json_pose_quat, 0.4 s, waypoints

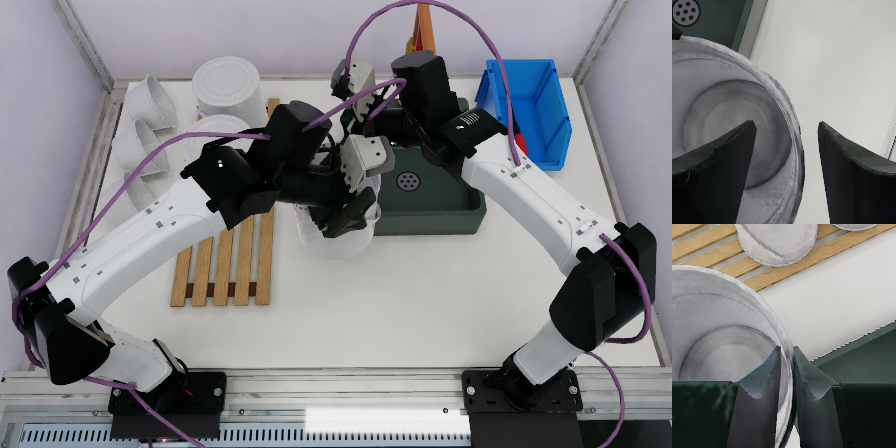R 342 -1 272, 37 80 -48, 91 -42 0, 7. L 219 -24 270, 24 -75 -62, -96 -29 -1, 40. Camera -171 1 943, 48 1 -88, 0 -100 -1
{"right": {"position": [0.342, -0.001, 0.272], "rotation": [0.274, -0.726, -0.462, -0.429], "gripper": 0.007}, "left": {"position": [0.219, -0.024, 0.270], "rotation": [0.255, 0.721, -0.537, 0.356], "gripper": 0.040}}

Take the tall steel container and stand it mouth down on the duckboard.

{"right": {"gripper": 0.000}, "left": {"position": [0.213, -0.023, 0.269], "rotation": [0.261, 0.722, -0.534, 0.353], "gripper": 0.039}}
